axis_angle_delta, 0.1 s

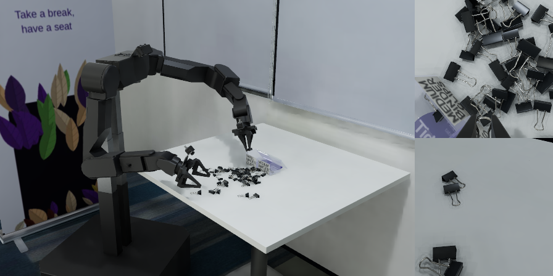R 447 -230 69, 94 0 -34, 0 -100 0, 99. L 547 58 105, 31 -40 -86, -95 -16 -27, 10. Camera 987 -1670 802, -32 88 -34, 94 34 0

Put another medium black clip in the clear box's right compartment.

right position: 0.2 0.1 0.2
left position: 0.8 1.6 -0.2; rotation: -0.67 0.02 0.74 9.5; gripper: 0.0
